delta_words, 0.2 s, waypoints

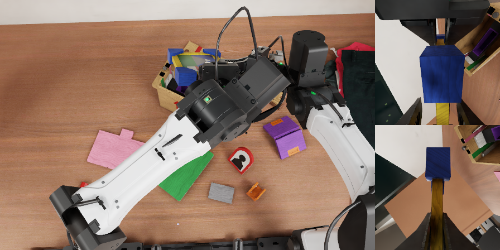R 80 615 378, -88 26 40, -6 76 -64, 12. L 43 562 324, -14 61 78, -5 78 -62, 36. Camera 896, 0 93 36, 100 0 0

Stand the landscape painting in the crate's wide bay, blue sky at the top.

R up 2 near 1 tipaway 0 close 12 L right 1 down 3 near 3 tipaway 0 open 1
